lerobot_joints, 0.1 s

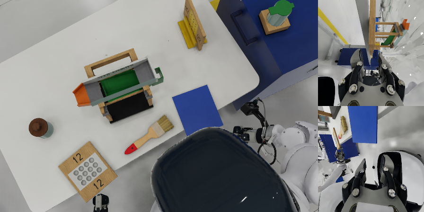R joints -137 -43 93 -109 -5 -13 17, 162 -259 25, 50 55 -67, -18 -69 -70, 39. L joints 99 -82 -108 -56 -24 -52 -65, 251 271 5, 86 -51 -1, 1 0 100, 38. Camera 195 47 1314, 16 -11 -98, -56 -83 0
{"right_j1.pos": -136.9, "right_j2.pos": -43.3, "right_j3.pos": 92.7, "right_j4.pos": -109.5, "right_j5.pos": -4.8, "right_j6.pos": -12.9, "right_j7.pos": 17.5, "right_grip.pos": 34, "left_j1.pos": 99.2, "left_j2.pos": -82.1, "left_j3.pos": -107.9, "left_j4.pos": -55.5, "left_j5.pos": -24.2, "left_j6.pos": -52.4, "left_j7.pos": -64.8, "left_grip.pos": 33}

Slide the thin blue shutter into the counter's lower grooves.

{"right_j1.pos": -138.6, "right_j2.pos": -46.8, "right_j3.pos": 91.2, "right_j4.pos": -104.7, "right_j5.pos": -3.9, "right_j6.pos": -21.6, "right_j7.pos": 15.0, "right_grip.pos": 32, "left_j1.pos": 98.9, "left_j2.pos": -83.1, "left_j3.pos": -109.3, "left_j4.pos": -55.6, "left_j5.pos": -23.8, "left_j6.pos": -52.1, "left_j7.pos": -65.4, "left_grip.pos": 33}
